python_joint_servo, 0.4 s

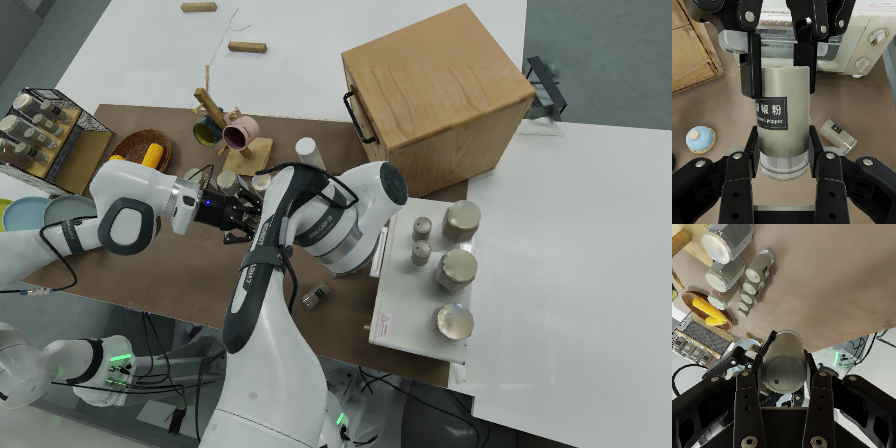R joints 28 -17 -38 -125 40 99 37, 454 -277 295, -4 77 -64, -82 -39 -42, 41. L joints -26 13 -28 -103 -45 148 69, 449 -239 265, 6 -74 -67, -100 -7 -1, 40. Camera 246 -572 936, 31 23 -92, 20 -96 -17
right.servo_j([0.495, -0.293, -0.666, -2.186, 0.693, 1.727, 0.643])
right.gripper.move(0.041)
left.servo_j([-0.452, 0.232, -0.489, -1.795, -0.790, 2.582, 1.212])
left.gripper.move(0.040)

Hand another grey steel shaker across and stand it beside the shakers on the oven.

right.servo_j([0.489, -0.280, -0.681, -2.152, 0.679, 1.685, 0.642])
right.gripper.move(0.001)
left.servo_j([-0.437, 0.204, -0.487, -1.803, -0.796, 2.554, 1.213])
left.gripper.move(0.068)
